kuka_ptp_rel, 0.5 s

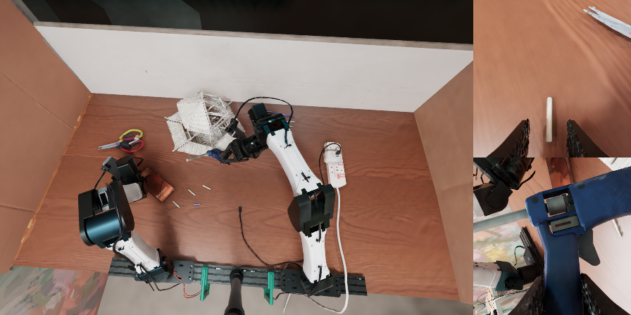R joints 25 131 126 -78 -57 -6, 365 68 209, -29 78 -55, 41 -42 -81, 23. L joints 24 112 42 31 -32 -23, 344 520 35, 36 76 -54, 90 -44 -1, 23. Camera 66 9 914, 40 3 -92, 7 -100 0

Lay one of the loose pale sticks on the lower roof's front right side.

R: PTP_REL {A1 -1.05, A2 -0.08, A3 -0.38, A4 0.36, A5 1.61, A6 -3.59}
R: GRIP(0.0)
L: GRIP(23.6)
